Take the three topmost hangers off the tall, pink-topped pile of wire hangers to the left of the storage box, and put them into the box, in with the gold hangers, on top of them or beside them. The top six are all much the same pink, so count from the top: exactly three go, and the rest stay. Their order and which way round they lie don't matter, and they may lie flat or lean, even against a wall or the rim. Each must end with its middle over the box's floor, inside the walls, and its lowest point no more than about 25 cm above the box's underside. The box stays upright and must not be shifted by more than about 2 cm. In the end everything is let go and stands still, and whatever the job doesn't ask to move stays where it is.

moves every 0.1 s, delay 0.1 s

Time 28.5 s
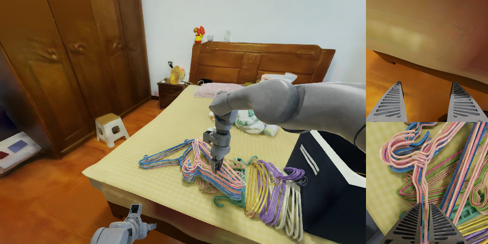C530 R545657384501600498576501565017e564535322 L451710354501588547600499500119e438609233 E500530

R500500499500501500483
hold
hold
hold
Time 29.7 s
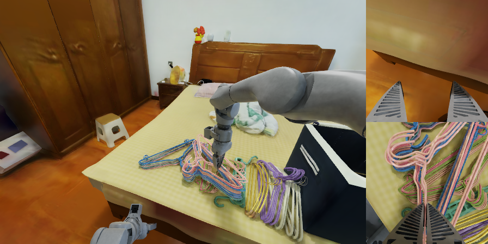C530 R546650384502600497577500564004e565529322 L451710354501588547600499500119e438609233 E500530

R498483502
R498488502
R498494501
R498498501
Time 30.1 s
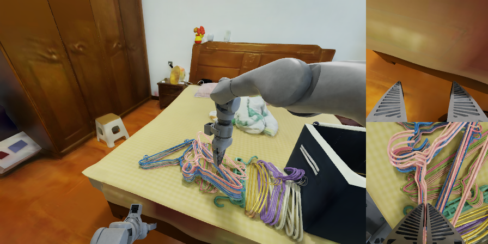C530 R546645384502600497577500564004e565525322 L451710354501588547600499500119e438609233 E500530

R499499501
R499499501
R499499502
R498499501
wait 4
R503496504501500500497e502495500
R510485512504503499497e507485499
R521469523508507498497e514473497
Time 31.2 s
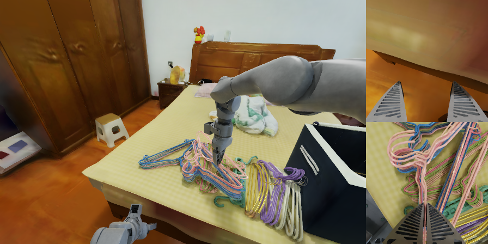C530 R546643386502600500578499563004e567521322 L451710354501588547600500500119e438609233 E500530

R531454530511510498497e521461494
R538441531513513498497e526452489
R542431528514515498497e528447483
R545425521514516498497e530445477
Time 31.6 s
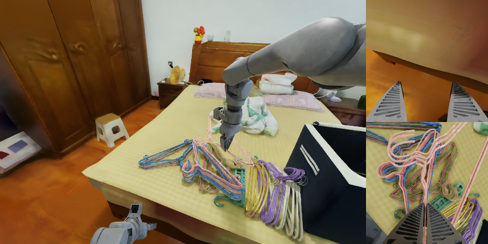C530 R557625397505599514586489550004e574508319 L451710354501588547600500500119e438609233 E500530

R544425513513516499496e530448473
R539429504511515500497e528453470
R533436497509513500497e524460469
R526446492507511500497e521468471
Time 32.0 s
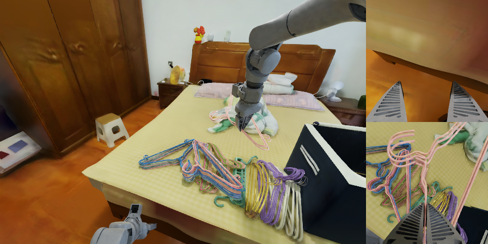C530 R573595401511595529595481525004e585488308 L451710354501588547600500500119e438609233 E500530

R520460490505509500496e517477476
R513476493503506500497e511486485
R507490496e505494493
R504498498
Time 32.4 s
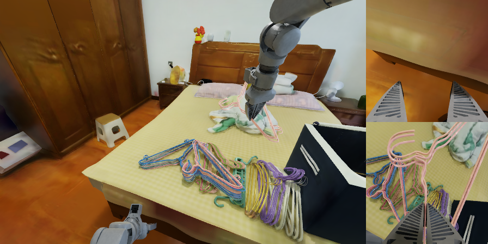C530 R578584398514594533597480516004e590481301 L451710354501588547600499500119e438609233 E500530

R503501499
R503501499
R503501499
R502501499
hold
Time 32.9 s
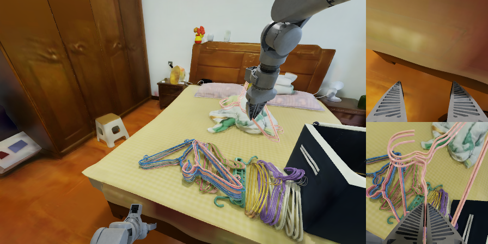C530 R578584398514594532597480516004e591481300 L451710354501588547600499500119e438609233 E500530

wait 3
R506496505502501500497e504503500
R523484518505506501497e515510500
R548468532510513503497e526520500
R586460534513521503497e537529497
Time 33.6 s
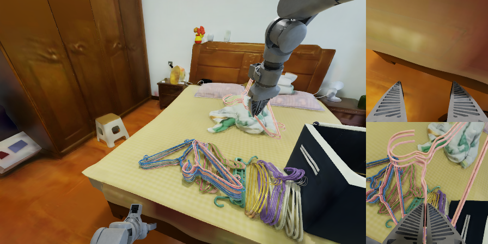C530 R587577405516591538598481506004e597485299 L451710354501588547600499500119e438609233 E500530

R621462520513529503497e544536493
R648474494510535504497e544540488
R658491465506537504497e541540485
R647506442502536504496e534537483
